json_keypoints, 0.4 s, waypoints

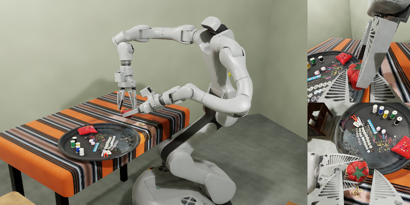R 508 -22 152, 8 28 -96, 69 -70 -15, 87. L 508 -13 123, 62 -64 -46, -72 -70 0, 63. Camera 985 1677 826, -33 -88 -34, -94 35 0
{"right": {"points": [498.1, -55.6, 266.6, 470.9, 15.4, 159.6, 545.0, -59.8, 144.0]}, "left": {"points": [433.8, 63.3, 178.1, 477.8, -42.5, 123.3, 537.7, 15.5, 122.9]}}

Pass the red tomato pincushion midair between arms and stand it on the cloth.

{"right": {"points": [499.2, -52.1, 253.4, 473.0, 18.6, 145.9, 546.5, -57.0, 131.0]}, "left": {"points": [435.7, 64.2, 180.1, 480.2, -40.9, 125.6, 538.0, 13.8, 125.4]}}
